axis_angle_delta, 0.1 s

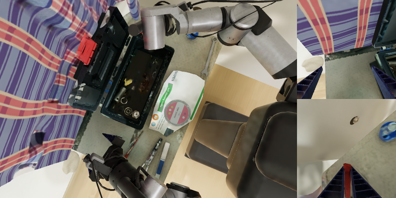R 481 -384 113, -6 -59 -80, -74 57 -36, 14. L 532 205 200, 80 -15 -58, -20 -98 -1, 103. Camera 398 19 984, 3 -6 -100, -93 -38 0

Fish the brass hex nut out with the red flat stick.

right position: -2.1 -1.7 0.0; rotation: 0.05 -0.21 -0.98 2.1; gripper: 0.0
